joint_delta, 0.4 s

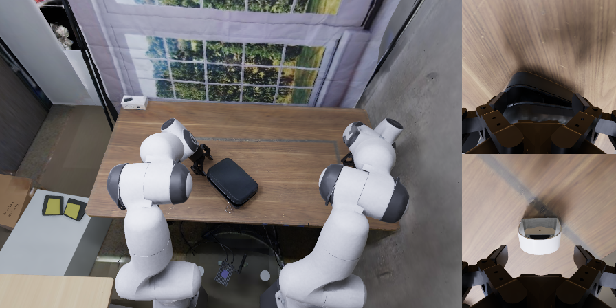R joints -8 26 -24 -108 16 116 -38, 500 -515 123, -18 18 -97, -72 -69 1, 85. L joints 2 23 -4 -121 -36 132 -94, 546 157 80, -10 -46 -88, 97 -25 2, 85. Camera -112 33 1251, 53 1 -85, 3 -100 1

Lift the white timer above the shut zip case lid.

R500500500500500500500499 L504519516526518476500499
